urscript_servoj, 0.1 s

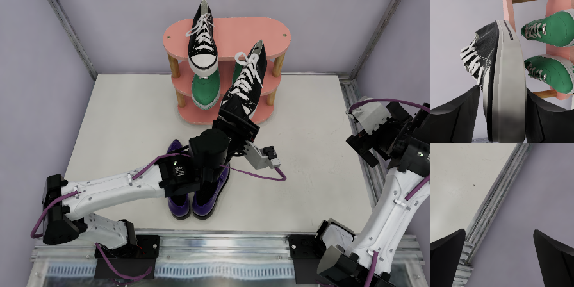R joints -34 56 78 -69 -23 -70, 223 -406 314, 76 -4 -65, 45 -69 57, 88. L joints -71 79 71 2 -40 94, 260 -27 400, 85 -51 -9, -2 13 -99, 48. Camera -165 7 947, 51 2 -86, 1 -100 -2
servoj([-0.5962, 0.9733, 1.3593, -1.1980, -0.3976, -1.2139]) # right
rq_move(4) # right
servoj([-1.2439, 1.3785, 1.2427, 0.0357, -0.7025, 1.6328]) # left
rq_move(117) # left

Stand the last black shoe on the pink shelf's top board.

servoj([-0.6034, 1.0058, 1.3406, -1.2033, -0.3200, -1.1995]) # right
rq_move(1) # right
servoj([-1.2481, 1.3608, 1.2636, 0.1226, -0.7127, 1.6367]) # left
rq_move(241) # left
